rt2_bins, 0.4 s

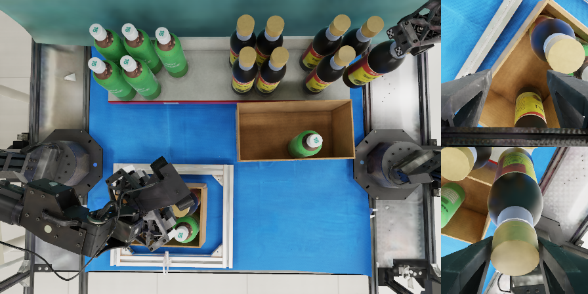R 220 -327 371, 1 1 -100, 41 -91 0, 35. L -67 139 287, 14 -20 -97, -82 -57 0, 46. Camera 3 2 870, 6 2 -100, 0 -100 -2

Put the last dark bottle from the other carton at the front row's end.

0 131 128 113 129 128 130 255 95 119 121 120 125 125 59
